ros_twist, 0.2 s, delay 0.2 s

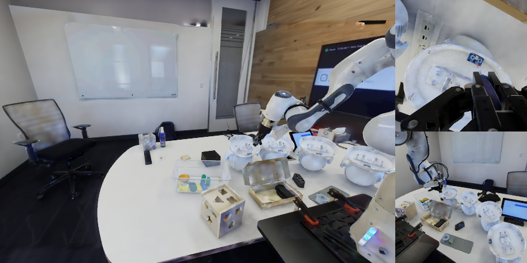R 583 26 262, 41 -4 -91, -37 91 -20, 14. Camera -150 634 655, 89 -29 -35, -29 -96 3

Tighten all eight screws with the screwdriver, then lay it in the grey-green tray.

twist: {linear: {x: 0.001, y: 0.002, z: -0.001}, angular: {x: 0.02, y: -0.01, z: 0.02}}
gripper: {position: 0.000}
